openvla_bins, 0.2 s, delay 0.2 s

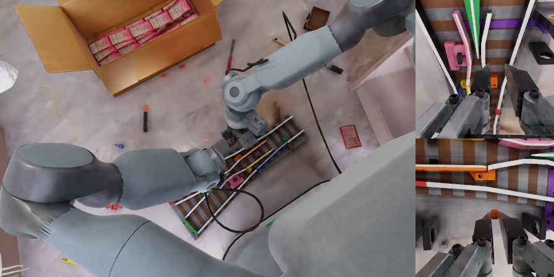R 83 21 1038, -4 47 88, -76 56 -33, 10. L 35 105 992, 19 11 98, -59 -78 20, 16. Camera 1089, 0 -25 -97

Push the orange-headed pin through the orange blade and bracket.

135 133 128 120 144 135 0 128 128 128 128 128 128 42
